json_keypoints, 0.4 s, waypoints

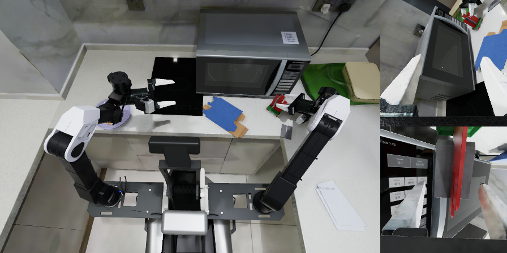R 453 -444 97, 60 65 -48, -74 67 -1, 71. L 329 67 294, 23 -97 -12, -47 0 -88, 77. Camera -147 -36 888, 49 3 -87, 4 -100 -2
{"right": {"points": [381.3, -521.1, 154.0, 486.7, -474.3, 97.6, 419.3, -412.9, 96.3]}, "left": {"points": [301.5, 183.1, 308.0, 306.4, 67.0, 250.9, 351.8, 67.3, 336.6]}}

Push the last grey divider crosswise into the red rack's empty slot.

{"right": {"points": [356.7, -544.9, 205.2, 463.9, -500.0, 150.4, 396.6, -437.5, 147.2]}, "left": {"points": [301.6, 182.9, 307.7, 306.6, 67.1, 250.1, 352.4, 67.1, 335.8]}}
